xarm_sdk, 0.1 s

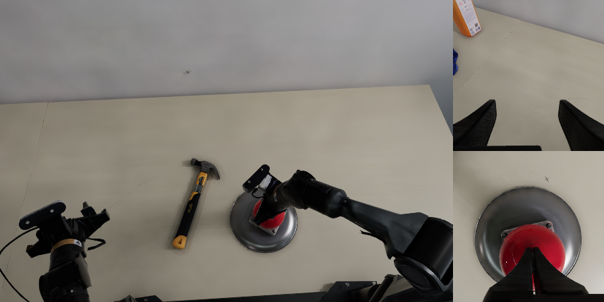R 256 -67 107, 20 18 -96, 67 -74 0, 0. L 213 398 245, 73 34 -59, 42 -91 0, 67. Camera -36 60 956, 48 -3 -88, -6 -100 0
right.set_servo_cartesian([256.4, -67.1, 107.1, -180.0, -15.3, 42.4])
right.set_gripper_position(0)
left.set_servo_cartesian([212.7, 398.0, 244.9, -180.0, -53.9, 24.6])
left.set_gripper_position(570)

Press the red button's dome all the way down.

right.set_servo_cartesian([250.3, -72.7, 95.3, -180.0, -12.8, 42.0])
left.set_servo_cartesian([212.6, 397.9, 244.8, -180.0, -53.8, 24.6])
left.set_gripper_position(576)
